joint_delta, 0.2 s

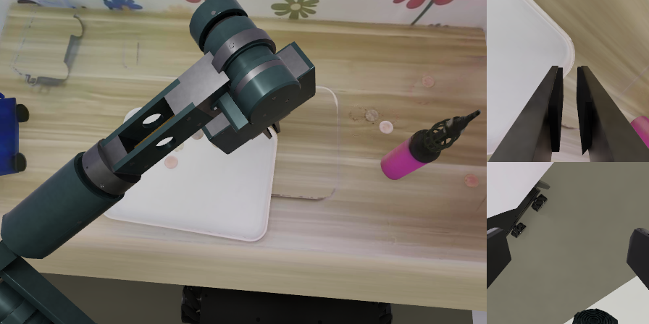R joints -32 44 92 -111 82 158 -2, 341 -491 410, 2 1 -100, 67 -74 1, 80. L joints -127 -95 141 -82 -30 97 -90, 520 96 87, 6 -20 -98, 55 -81 20, 9. Camera 333 121 585, 25 3 -97, 3 -100 -2

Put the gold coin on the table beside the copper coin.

L502506498495501499502499
